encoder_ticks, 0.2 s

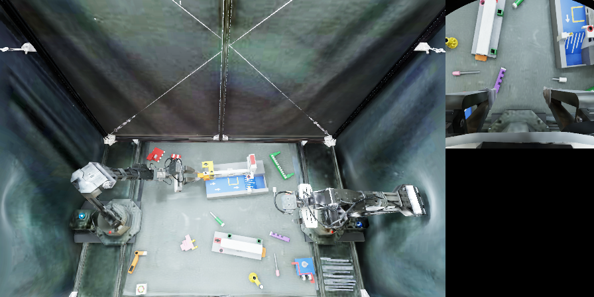R joints 0 -44 32 -1 83 1, -1 -271 254, 2 29 -96, 100 0 2, 62. L joints 49 7 56 53 -57 -21, 190 108 111, 8 -96 -26, 100 8 1, 19. Camera -204 28 1219, 43 -3 -90, -1 -100 3
2051,1552,2415,2040,2991,2058,62,2600,2130,2685,2650,1403,1807,19

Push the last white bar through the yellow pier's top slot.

2051,1552,2415,2040,2991,2058,62,2590,2127,2690,2625,1410,1816,0
